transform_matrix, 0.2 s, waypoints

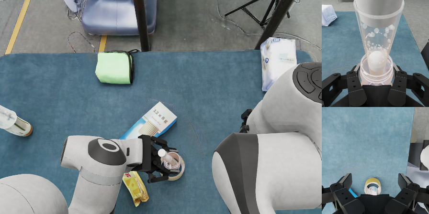R 330 -251 308, -2 -3 -100, -100 -1 2, 85. L 335 -74 142, 0 -82 -58, -100 0 1, 51. Camera 207 -53 880, 39 2 -92, -2 -100 -3
right matrix: 0.011 -1.000 -0.021 0.330 -0.999 -0.010 -0.031 -0.251 0.031 0.021 -0.999 0.308; gripper: 0.085
left matrix: 0.008 -1.000 0.000 0.335 -0.578 -0.005 -0.816 -0.074 0.816 0.006 -0.578 0.142; gripper: 0.051

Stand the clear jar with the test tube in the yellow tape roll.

left matrix: 0.001 -1.000 -0.003 0.337 -0.582 0.002 -0.813 -0.075 0.813 0.003 -0.582 0.127; gripper: 0.011
